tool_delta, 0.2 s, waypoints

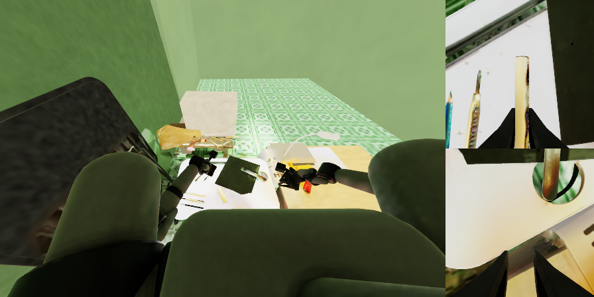R 320 624 337, -38 90 20, 47 0 89, 23. L -72 671 451, 23 89 40, 87 0 -50, 12. Base. Camera 726, 0 72 69, 100 0 0

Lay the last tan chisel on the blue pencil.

R500500500500500500501 L485472490501500500488 B500500499
